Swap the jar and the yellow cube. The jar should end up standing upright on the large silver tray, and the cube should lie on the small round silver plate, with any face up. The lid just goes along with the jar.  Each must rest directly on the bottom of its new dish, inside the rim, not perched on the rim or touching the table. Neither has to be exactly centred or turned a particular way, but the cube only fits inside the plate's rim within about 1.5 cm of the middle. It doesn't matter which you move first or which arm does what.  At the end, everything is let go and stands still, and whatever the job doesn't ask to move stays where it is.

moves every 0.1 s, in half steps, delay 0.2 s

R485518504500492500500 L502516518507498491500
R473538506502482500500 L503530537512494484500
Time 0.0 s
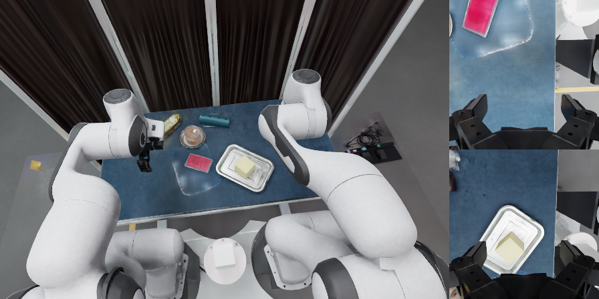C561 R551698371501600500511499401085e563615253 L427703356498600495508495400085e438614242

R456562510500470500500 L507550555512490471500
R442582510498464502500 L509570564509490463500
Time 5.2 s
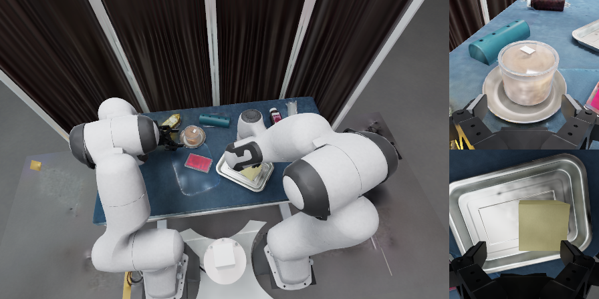C561 R519750379500600500575500434085e553608302 L440765421580550534539500408085e425637340

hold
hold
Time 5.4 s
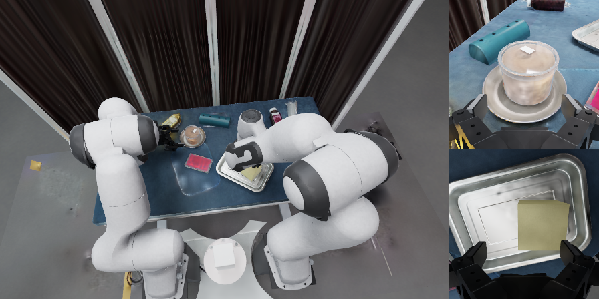C561 R519750378500600500575500434085e553608301 L440765421580550534539500408085e425637340

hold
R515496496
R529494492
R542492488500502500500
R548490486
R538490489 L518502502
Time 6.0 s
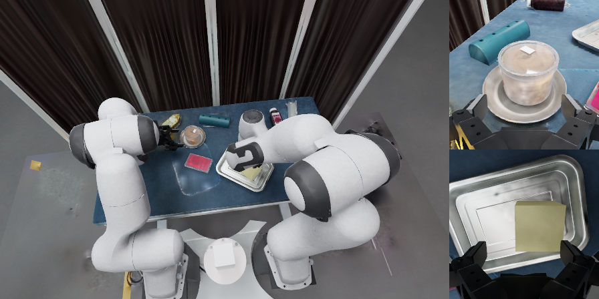C561 R521750378500600500575500434085e554607301 L440765421580550534539500408085e425637340

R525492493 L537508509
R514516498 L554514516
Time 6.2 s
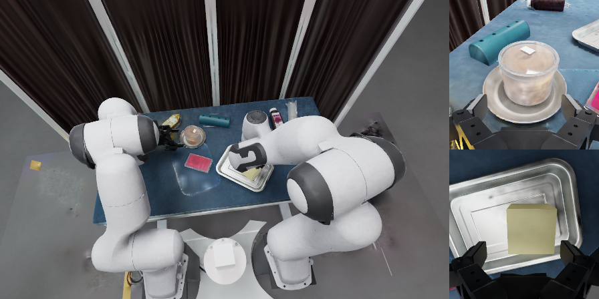C561 R524749377500600500575500433085e555607299 L440765421580549534539500408085e425637340

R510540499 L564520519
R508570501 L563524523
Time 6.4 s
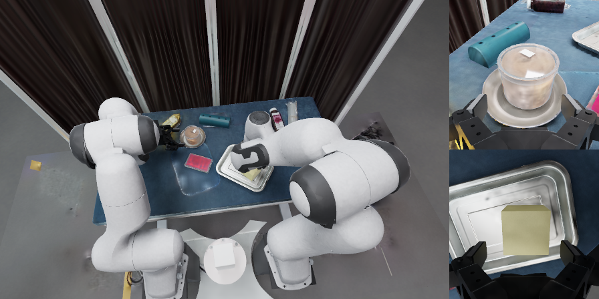C561 R525749376499600500574501433085e556607297 L443765422581548534539500408085e426637340

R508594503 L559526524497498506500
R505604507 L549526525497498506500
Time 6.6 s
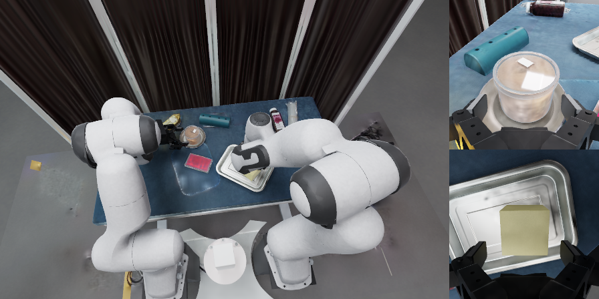C561 R526750376499600501574501433085e556607298 L447765423581547534539500408085e427637340

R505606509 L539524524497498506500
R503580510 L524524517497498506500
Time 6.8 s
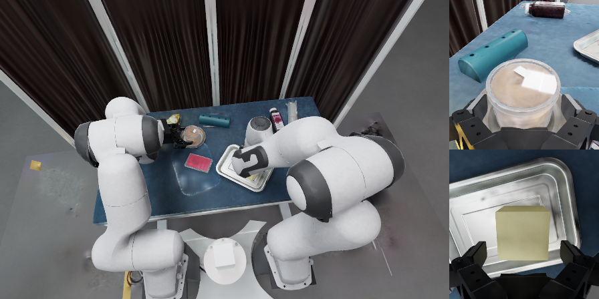C561 R526755375499600502574502433085e554608302 L452765424581547534539500408085e428637340

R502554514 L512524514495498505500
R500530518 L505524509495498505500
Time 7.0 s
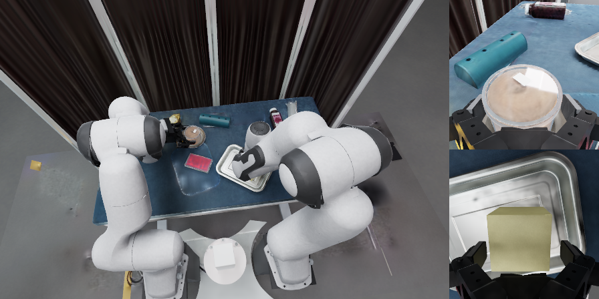C561 R527763374499600501574501433085e551610310 L455765425581548534539501408085e430637340

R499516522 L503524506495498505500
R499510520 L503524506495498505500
